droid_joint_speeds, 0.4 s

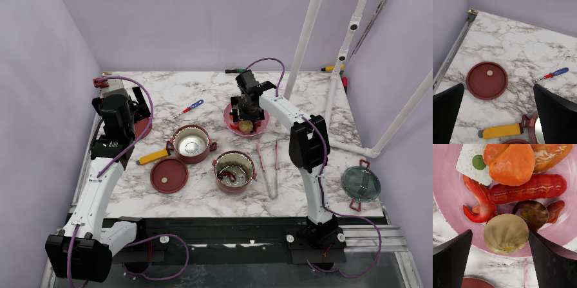R joints 25 131 114 -52 3 19, 453 -84 56, 34 10 -93, 12 -99 -7, 73. L joints -7 62 57 -12 -20 -10, 362 318 286, 93 24 -27, 27 -96 9, 86. Camera -169 51 972, 49 -2 -87, -1 -100 1

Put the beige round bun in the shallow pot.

[0.01, 0.03, -0.05, 0.05, 0.03, 0.02, 0.17, 0.00, 0.00, 0.00, 0.00, 0.00, 0.00, 0.00]
